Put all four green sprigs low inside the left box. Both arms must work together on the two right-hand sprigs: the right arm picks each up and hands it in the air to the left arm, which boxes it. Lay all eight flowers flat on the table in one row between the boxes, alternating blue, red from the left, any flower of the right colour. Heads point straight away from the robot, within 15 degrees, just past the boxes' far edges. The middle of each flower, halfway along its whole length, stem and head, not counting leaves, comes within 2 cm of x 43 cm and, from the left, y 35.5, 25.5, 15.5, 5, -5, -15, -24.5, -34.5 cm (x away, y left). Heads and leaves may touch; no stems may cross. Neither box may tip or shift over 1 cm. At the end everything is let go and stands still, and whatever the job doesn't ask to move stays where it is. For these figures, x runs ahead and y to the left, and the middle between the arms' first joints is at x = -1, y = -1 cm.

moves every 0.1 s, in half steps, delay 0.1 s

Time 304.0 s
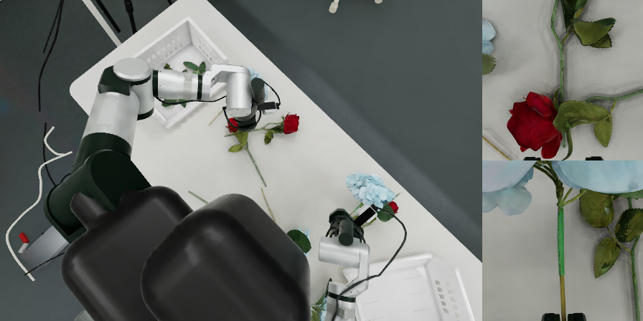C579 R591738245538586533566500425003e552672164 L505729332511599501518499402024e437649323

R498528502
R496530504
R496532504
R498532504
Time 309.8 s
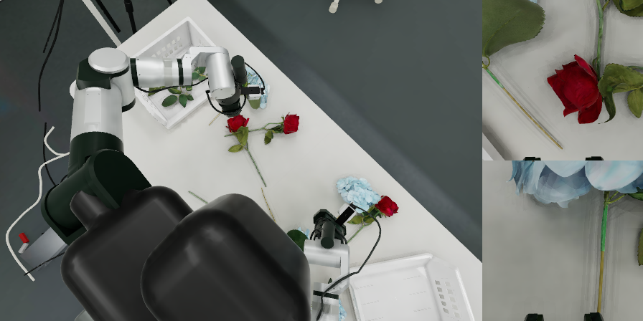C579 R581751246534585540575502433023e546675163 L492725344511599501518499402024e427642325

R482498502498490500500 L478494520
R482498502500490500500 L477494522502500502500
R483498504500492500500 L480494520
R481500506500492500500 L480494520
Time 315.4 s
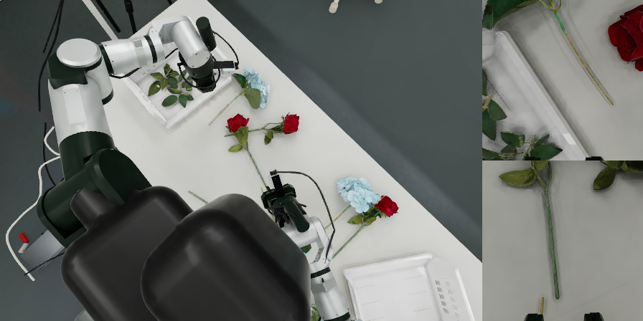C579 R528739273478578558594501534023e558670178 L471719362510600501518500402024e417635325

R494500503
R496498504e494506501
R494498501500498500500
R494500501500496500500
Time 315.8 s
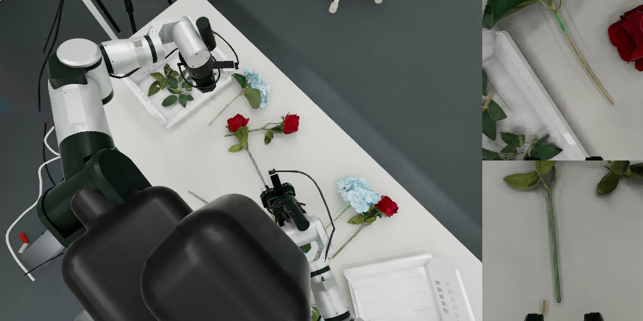C579 R527738274477578559593500536023e558670178 L471719362510600501518500402024e417635325

R494502501
R496500502
R494500501500496500500
R494500503
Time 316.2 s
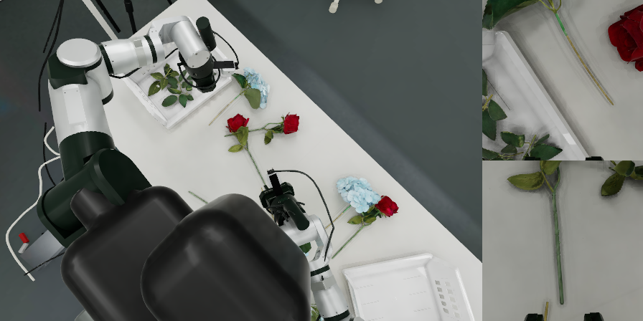C579 R526738274475578558592501539023e558671179 L471719362510600501518500402024e417635325

R494500503
R494498503500498500500
R496500502
hold
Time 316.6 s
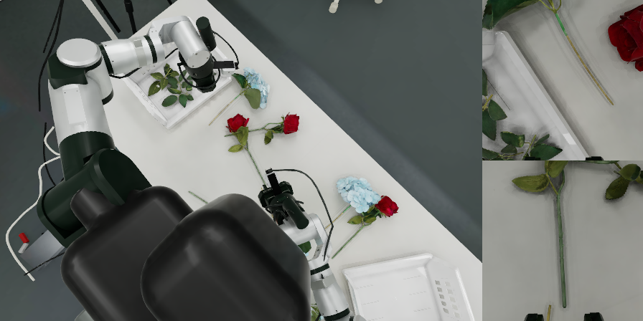C579 R525738275475577558592500540023e558671180 L471719362510600501518500402024e417635325

hold
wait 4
R497510506
R493520511
R490522517
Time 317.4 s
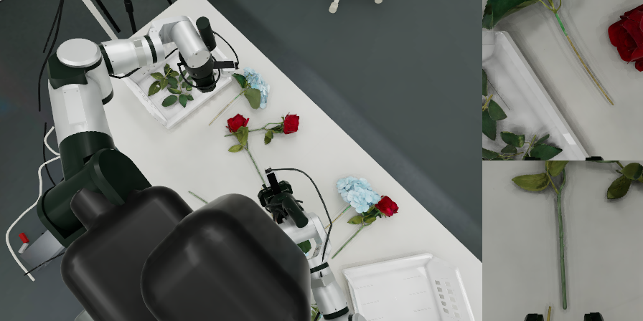C579 R525739275475578557592501540023e557671181 L471719362510600501518500402024e417635325

R492520519
R496512514
R494514513
R494518515502498500500
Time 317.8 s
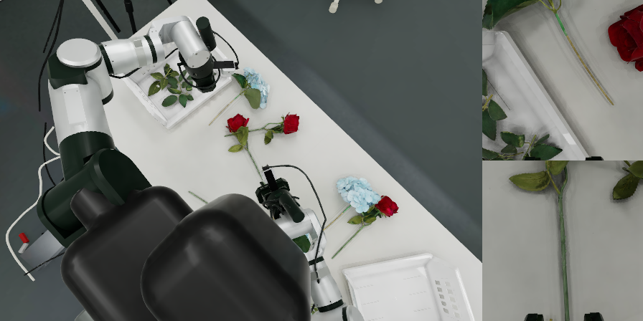C579 R523744278475578557592501540023e555673185 L471719362510600501518500402024e417635325

R492520519
R494522517
R490520519
R492522517
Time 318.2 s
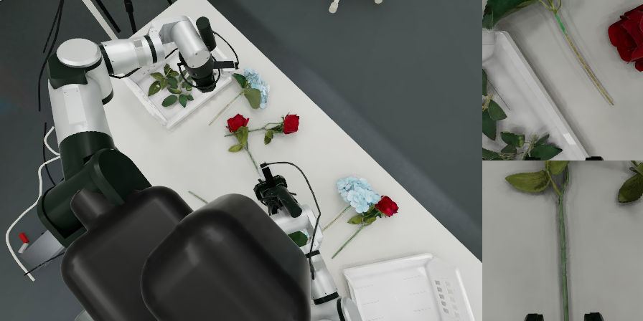C579 R522748281474578557591501541023e553674188 L471719362510600501518500402024e417635325

R492520519
R494516513
R494516515
R494520517
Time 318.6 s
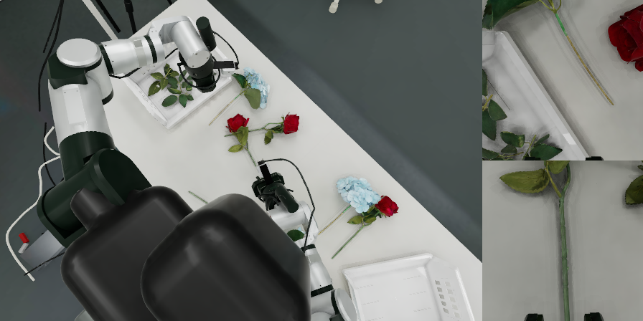C579 R520752284474578557591501541023e550675192 L471719362510600501518500402024e417635325

R492520519
R492520517
R494516515
R494518515
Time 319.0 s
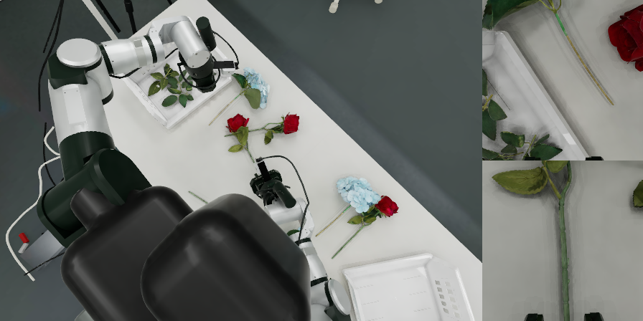C579 R519756287474578557591501541023e547676197 L471719362510600501518500402024e417635325

R492520517
R492520517
R494520519
R494520519
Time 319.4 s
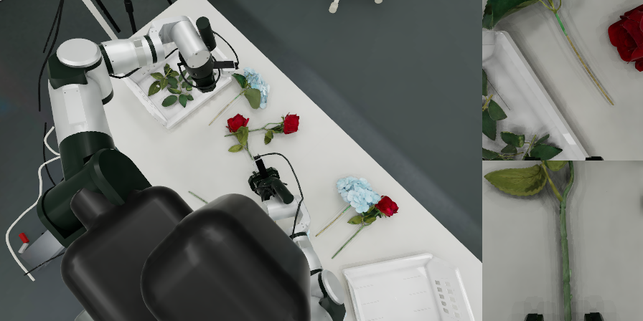C579 R517761290474578557591501541023e544676202 L471719362510600501518500402024e417635325

R494518515
R497508508
R500502504
R502500502500498500477
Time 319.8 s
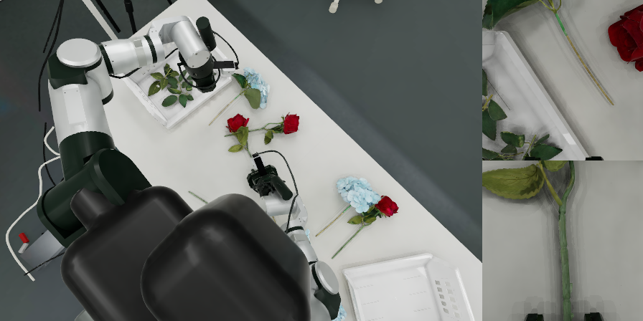C579 R516763292474578557591501541023e542676206 L471719362510600501518500402024e417635325

R502500500500498500477
R502500500500500498489
hold
hold
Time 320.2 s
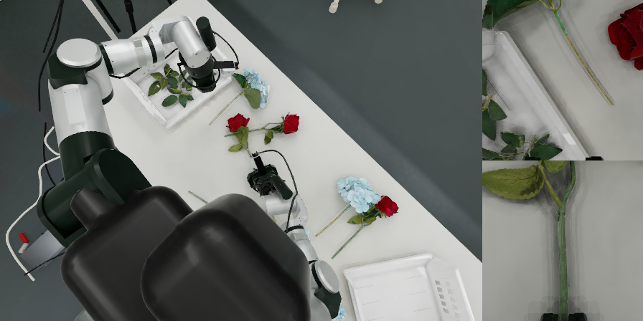C579 R517763293474578557591500542004e542676207 L471719362510600501518500402024e417635325

hold
R503482494
R505462489
R510448483
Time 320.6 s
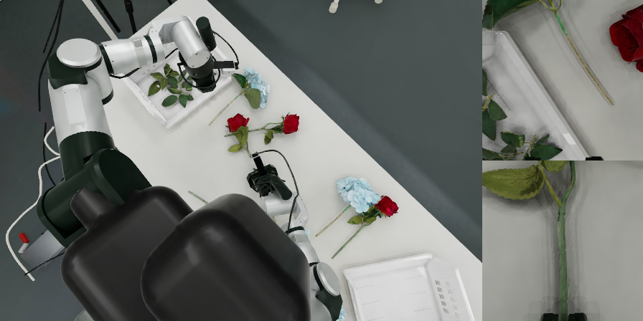C579 R516761292474578557591500542004e543676205 L471719362510600501518500402024e417635325

R510440481
R508448485
R507456489
R505478493
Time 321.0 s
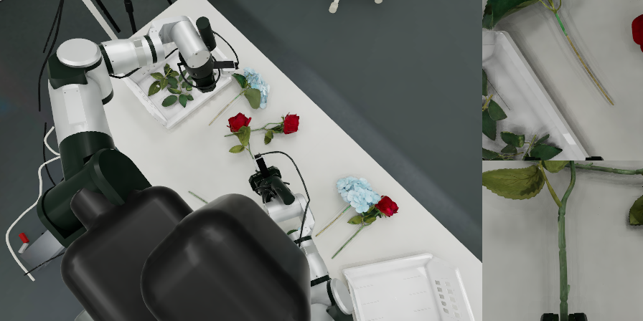C579 R518750289473578557591500542004e549675197 L471719362510600501518500402024e417635325

R504494498
hold
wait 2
R513492493500508500497
R521482488500516500497
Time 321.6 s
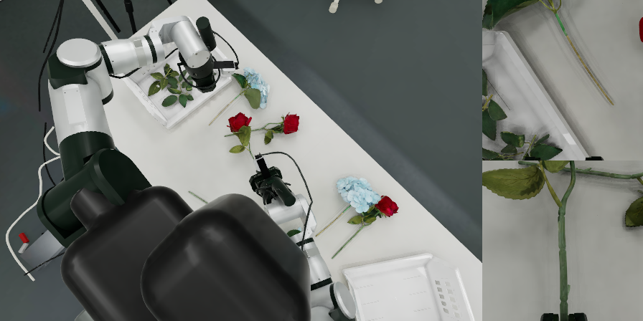C579 R519748288475578558592500540004e550675194 L471719362510600501518500402024e417635325

R535470480500526500497
R541462477500532500497
R535472478500528500497
R524480485502520500497
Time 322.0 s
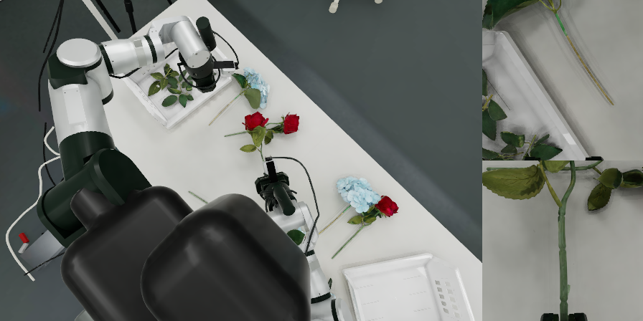C579 R525742284485578561597500523004e549677186 L471719362510600501518500402024e417635325

R522486486502516500497
R524486485500516500497
R520490488500512500497
R519492490500512500497
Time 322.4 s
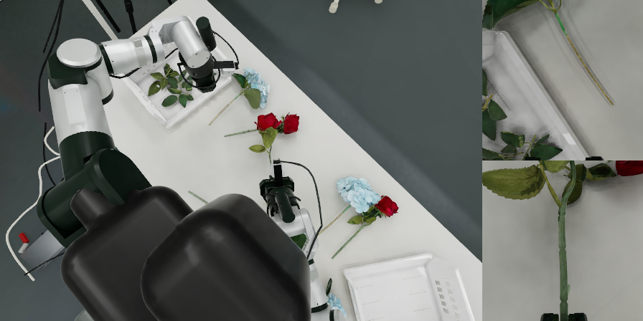C579 R530739281492577563599501511004e547678181 L471719362510600501518500402024e417635325

R524492487500516500497
R526492485500518500497
R526492483500518500497
R518494488500512498497
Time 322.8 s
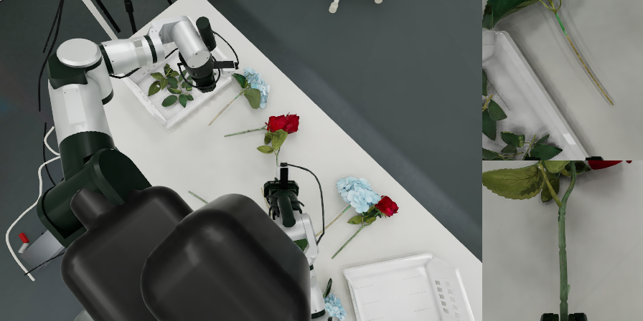C579 R534738279499577563600501500004e545679177 L471719362510600501518500402024e417635325

R518496488500512498497
R524496487500514500497
R526496485500516500497
R526496485500516500497e476508483
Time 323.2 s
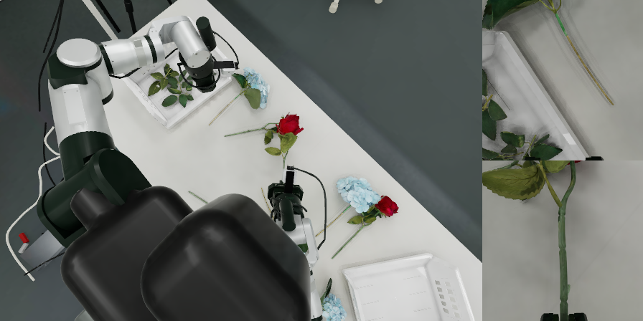C579 R539737276506577563600500490004e542679174 L471719362510600501518500402024e417635325

R520498486500514500497e478508485
R520500488500514500497
R524500487500514500497
R526500485500516500497
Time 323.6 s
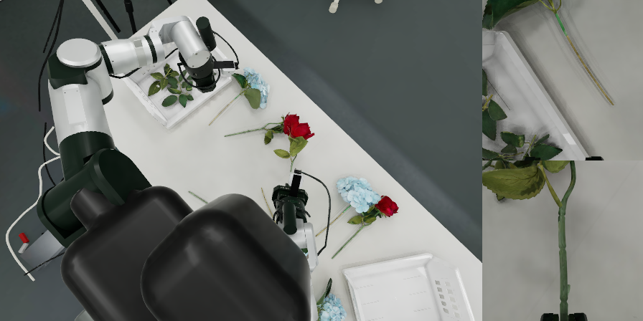C579 R543737273512578562598500480004e539680171 L471719362510600501518500402024e417635325

R526500485500518500497
R518502488500514500497
R518504488500512500497
R522506486500516500497
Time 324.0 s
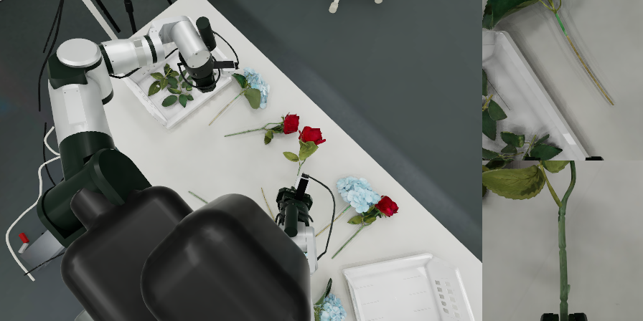C579 R548737270519578560595500469004e536681169 L471719362510600501518500402024e417635325

R526506483500518500497
R524508483500518500497
R518506488500512500497
R515510490500512500497
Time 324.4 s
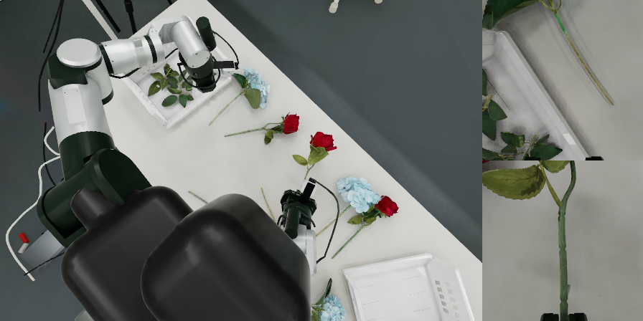C579 R553739267526577558591500459004e533682168 L471719362510600501518500402024e417635325

R521512488500516500497
R522514484500518500497
R524514487500518500497
R515510492500512500497
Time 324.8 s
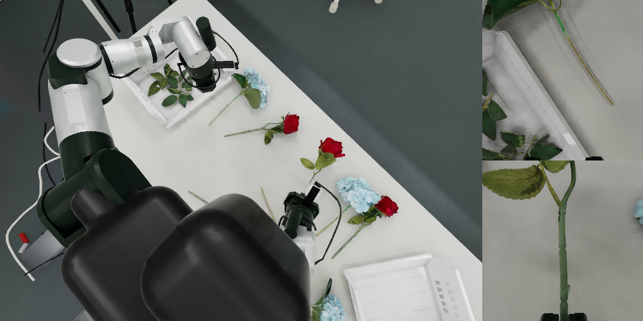C579 R556741264532578554586500449004e530683168 L471719362510600501518500402024e417635325

R513512493502510500497
R517516490502514500497
R520520488500516500497
R517518490500516500497
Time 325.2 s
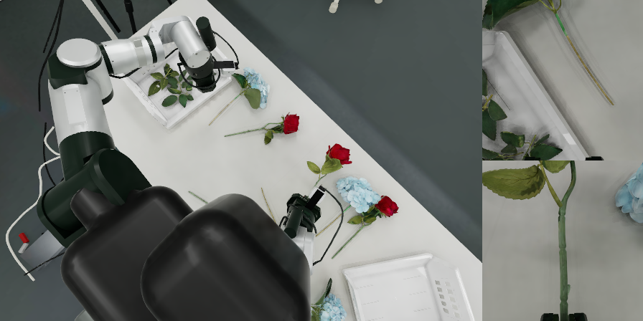C579 R560745262538578550580500440004e527683168 L471719362510600501518500402024e417635325

R515516494502512500497
R515516494502512500497
R515520492500514500497
R515522490500514500497
